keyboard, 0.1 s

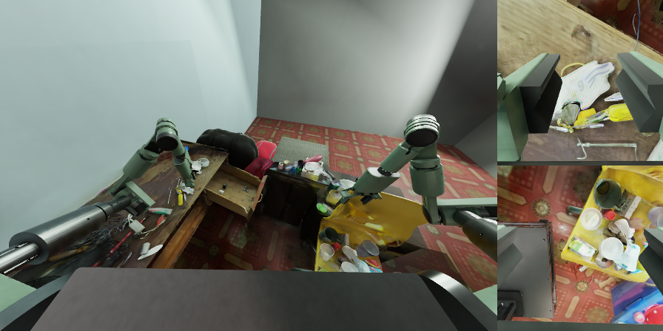R 446 524 327, -1 100 3, 100 1 -1, 75. L -286 549 463, -4 99 12, 17 12 -98, 37. Base. Camera 629, 0 69 73, 100 0 0

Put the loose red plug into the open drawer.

L> a27 s8 k1 e5 z2
